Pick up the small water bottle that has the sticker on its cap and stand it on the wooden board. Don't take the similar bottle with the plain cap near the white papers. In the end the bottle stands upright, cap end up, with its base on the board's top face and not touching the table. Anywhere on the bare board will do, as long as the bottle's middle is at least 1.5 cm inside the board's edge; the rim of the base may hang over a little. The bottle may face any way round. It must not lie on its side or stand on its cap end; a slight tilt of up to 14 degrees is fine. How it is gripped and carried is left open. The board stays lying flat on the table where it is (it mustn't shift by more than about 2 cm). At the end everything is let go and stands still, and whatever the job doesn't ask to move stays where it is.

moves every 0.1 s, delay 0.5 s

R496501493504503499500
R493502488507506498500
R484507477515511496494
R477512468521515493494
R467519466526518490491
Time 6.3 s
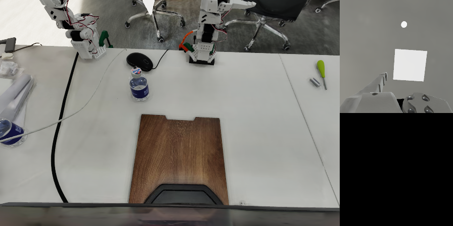C560 R530539366497401485402500520120

R460525466528519487494
R456531473527519485491
R453537477528518483494
R453542486526518481492
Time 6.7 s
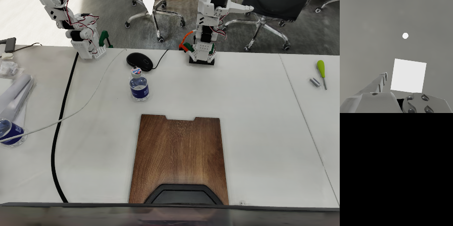C560 R526541360492405471405499530117

R454546492526517480495
R458550499524517478493
R460554505524516476495
R467555510522515475494
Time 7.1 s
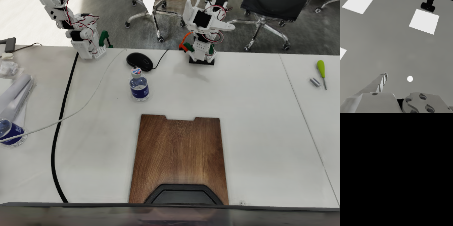C560 R511552346465426442415499553107

R473557514521513474500
R482551515517511477500
R488545515515509479500
R494537512512506482500
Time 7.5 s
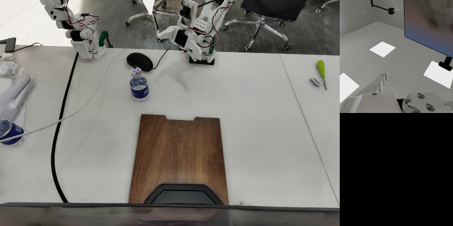C560 R494572343434466433429499571099

R498530510509504485500
R499521506506503490500
R499513504504502494500
R499506502501501497500
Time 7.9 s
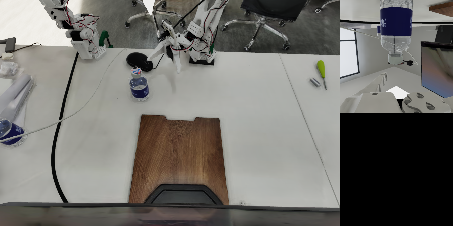C560 R485594348419511442441499581094

R498500500
R498499500
R498498500
R498498500
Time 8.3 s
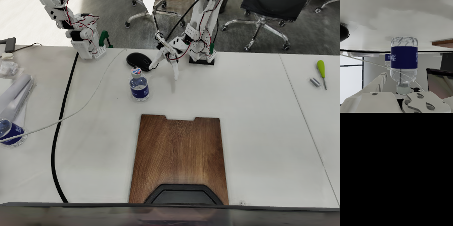C560 R484606351421533449445499584094

R497498500
R497498500
hold
hold
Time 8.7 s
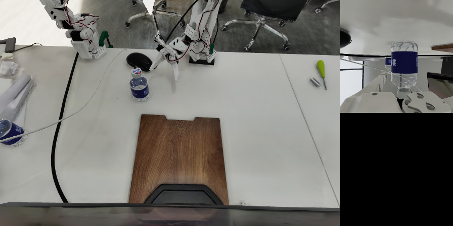C560 R485607352422536449445499584094

hold
hold
R495502497
R489503494500500501500
R480505488499500502500
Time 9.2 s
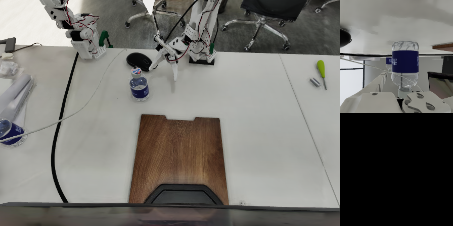C560 R484607352421535450446499584094

R474506482
R474507482500499500495
R477505483500499501495
R484505486501499499495
R488504489
R496502489500497500487
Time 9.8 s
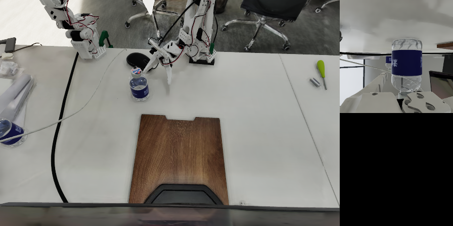C560 R478608348420532449446499584094

R503502488500496500488
R505501491501496499460
R504500494501497500460
R503501495501498499469
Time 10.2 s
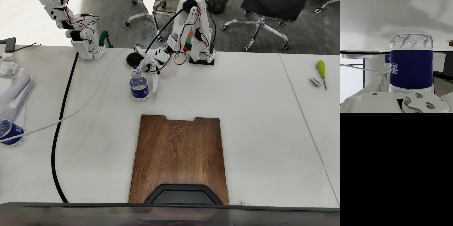C560 R468609342420531449446499584089

R503501496501498499473
R502494497500498500473
R503489497500499500473
R504480495500498500490
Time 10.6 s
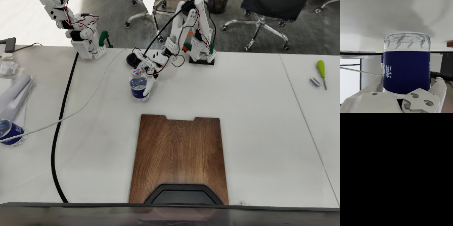C560 R468609339421531447444499583065

R505470493500497501490
R506472491499496501490
R507478490499495502490
R506489493500497501490
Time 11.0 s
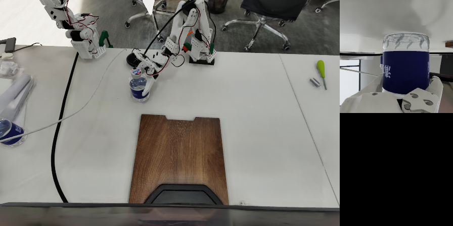C560 R468608338422532446443499582063

R504496496
R503499498
R502499498
R502499498
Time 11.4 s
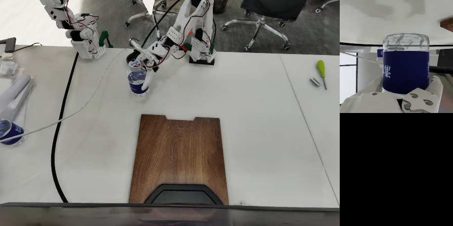C560 R469599336424533444441499581063

R503500498
R501499499
hold
hold
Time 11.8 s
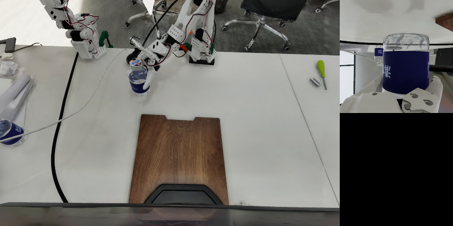C560 R470598335425533443440499580062

hold
R502495493500497500490
R504490485500495500490
R509486468499489501490
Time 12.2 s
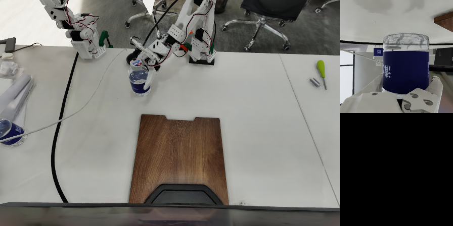C560 R471598335425533442439499579062

R514488455499485501490
R519495450499484501490
R522504451500484500490
R522512458501486499490
R520517465501488499490
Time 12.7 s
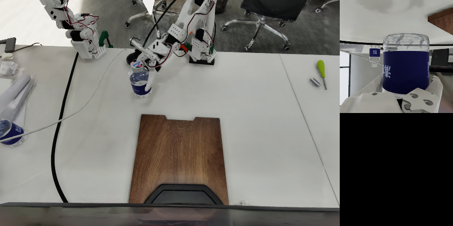C560 R472596331428533439435499576062

R514524477501492499490
R509527486500495500490
R504524494
R502520497
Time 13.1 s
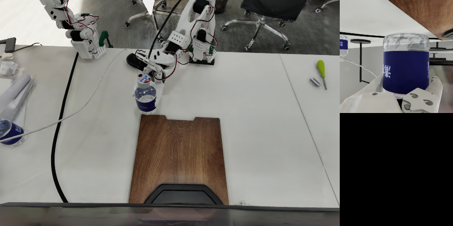C560 R479593312442530424420499560062

R500514498
R499509499
R500504499
R500503500
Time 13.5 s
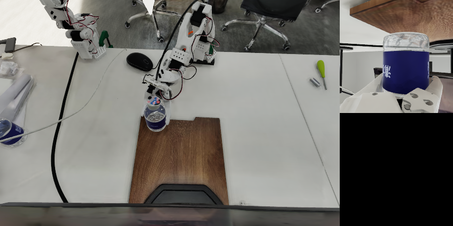C560 R485602304451533420415499552062

R500503500
R500503500
R500503500
R500503500
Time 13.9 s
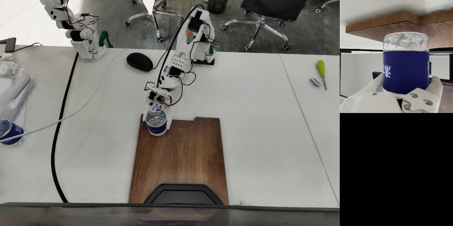C560 R485607303451532419414499552062

R500502500
hold
R500502500
R499500501501500500519
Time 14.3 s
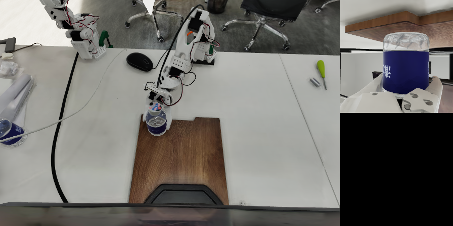C560 R485607303451532419414499552062

R498499502501501500519
R500497507500501500521
R502495513499502500510
R509489521499501500509
